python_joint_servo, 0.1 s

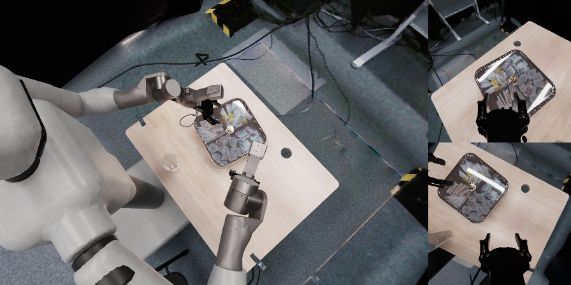R joints 17 65 -32 -118 87 68 -28, 375 -258 176, 30 15 -94, 45 -89 0, 70. L joints -14 14 34 -99 -5 59 -15, 471 12 130, 51 -44 -74, -67 -74 -2, 70. Camera 215 -285 1020, 18 23 -96, 78 -63 0
right.servo_j([0.297, 1.141, -0.556, -2.068, 1.517, 1.183, -0.496])
right.gripper.move(0.070)
left.servo_j([-0.239, 0.236, 0.586, -1.724, -0.095, 1.038, -0.270])
left.gripper.move(0.070)

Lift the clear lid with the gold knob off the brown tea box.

right.servo_j([0.379, 1.168, -0.649, -2.051, 1.548, 1.190, -0.486])
left.servo_j([-0.265, 0.220, 0.631, -1.704, -0.088, 1.052, -0.283])
